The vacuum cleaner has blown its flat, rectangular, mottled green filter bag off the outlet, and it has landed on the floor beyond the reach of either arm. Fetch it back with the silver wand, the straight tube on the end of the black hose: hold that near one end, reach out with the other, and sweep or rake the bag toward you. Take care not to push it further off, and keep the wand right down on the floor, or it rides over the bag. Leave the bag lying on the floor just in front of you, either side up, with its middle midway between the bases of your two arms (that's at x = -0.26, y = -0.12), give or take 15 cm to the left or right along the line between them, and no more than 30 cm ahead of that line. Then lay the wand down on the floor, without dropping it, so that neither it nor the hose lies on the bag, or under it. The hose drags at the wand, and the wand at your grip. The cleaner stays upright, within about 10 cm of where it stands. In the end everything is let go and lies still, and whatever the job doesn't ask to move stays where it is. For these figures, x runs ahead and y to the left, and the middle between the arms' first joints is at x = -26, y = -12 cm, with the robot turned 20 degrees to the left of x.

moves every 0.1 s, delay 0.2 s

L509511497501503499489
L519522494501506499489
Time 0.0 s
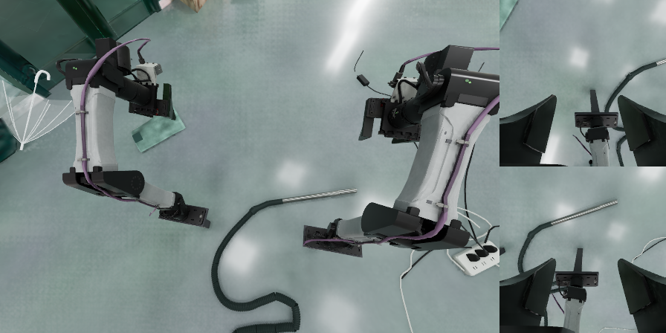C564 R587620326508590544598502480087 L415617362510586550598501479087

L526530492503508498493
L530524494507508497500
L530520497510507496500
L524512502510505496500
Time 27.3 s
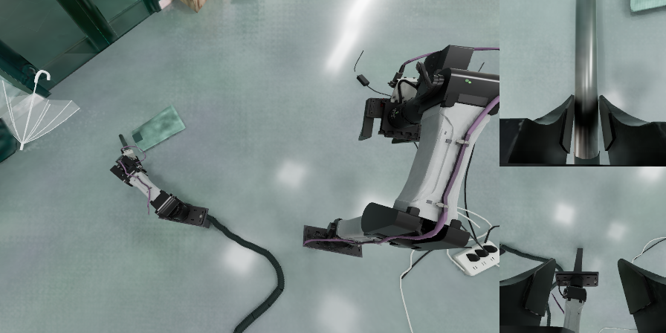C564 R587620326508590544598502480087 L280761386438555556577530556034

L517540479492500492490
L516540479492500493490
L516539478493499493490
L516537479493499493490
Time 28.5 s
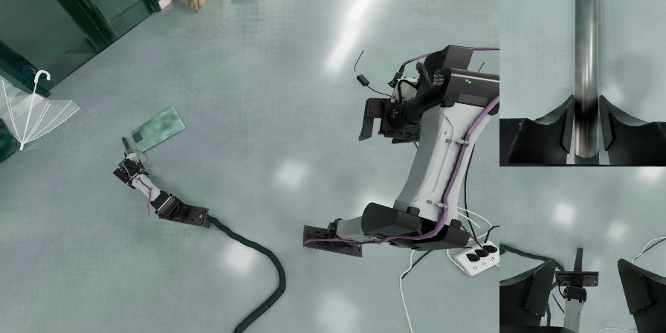C564 R587620326508590544598502480087 L282768382440560553578530555034

L507507498
L506506499
L504504499
L503503501
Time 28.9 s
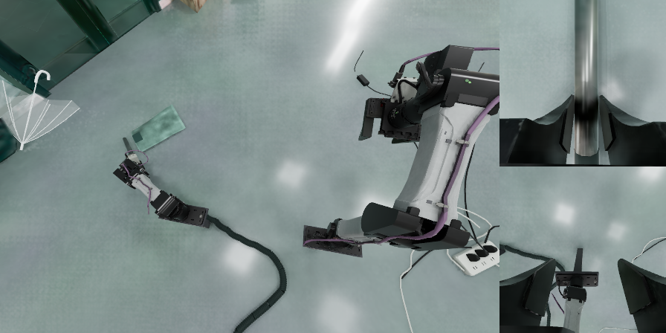C564 R587620326508590544598502480087 L283770381441562552578530554034

L503502501
L502502501
L502501501
L501500502
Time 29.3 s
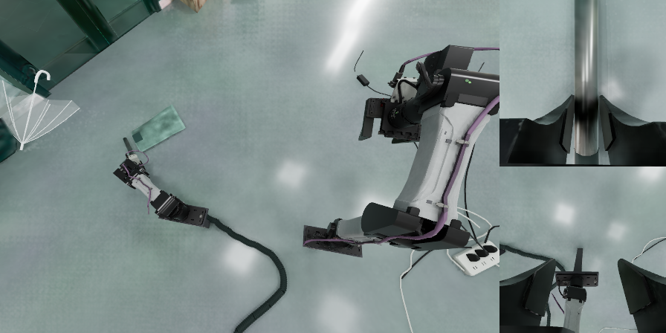C564 R587620326508590544598502480087 L283771381441562551579529554034

L501499502
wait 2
L501499507501500499490
L503499513502500498490
L507498521503499496490
L512497529503500495490
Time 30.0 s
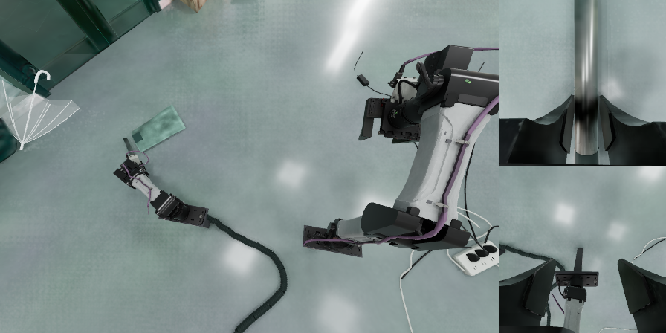C564 R587620326508590544598502480087 L284771380442563551579529554034

L517497533503501495490
L521497534503502495490
L521497532502504497490
L518497529502505499490
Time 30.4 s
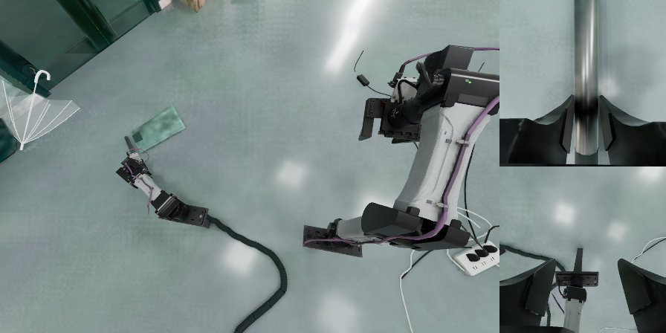C564 R587620326508590544598502480087 L286772385443565551579526555034

L516496529501506500490
L516496529501507501490
L518496532500509502490
L521497534500511503490
